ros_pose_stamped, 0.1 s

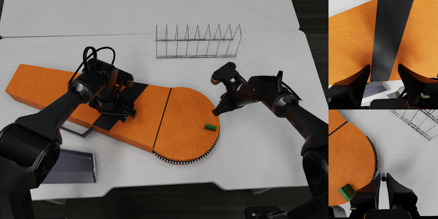R 369 -224 94, 27 17 -95, 56 -83 1, 13. L 348 128 80, -3 1 -100, -47 -88 0, 72. Camera -1 6 908, 39 -4 -92, -5 -100 2
right_pose: {position: {x: 0.3693, y: -0.2243, z: 0.0940}, orientation: {x: -0.943, y: -0.292, z: -0.155, w: 0.044}}
right_gripper: {position: 0.0128}
left_pose: {position: {x: 0.3481, y: 0.1276, z: 0.0803}, orientation: {x: -0.970, y: 0.242, z: 0.014, w: 0.003}}
left_gripper: {position: 0.0723}

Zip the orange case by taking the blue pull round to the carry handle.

right_pose: {position: {x: 0.3004, y: -0.2308, z: 0.0743}, orientation: {x: -0.945, y: -0.307, z: -0.101, w: 0.051}}
right_gripper: {position: 0.0000}
left_pose: {position: {x: 0.3350, y: 0.1365, z: 0.0549}, orientation: {x: -0.967, y: 0.249, z: 0.054, w: 0.020}}
left_gripper: {position: 0.0721}
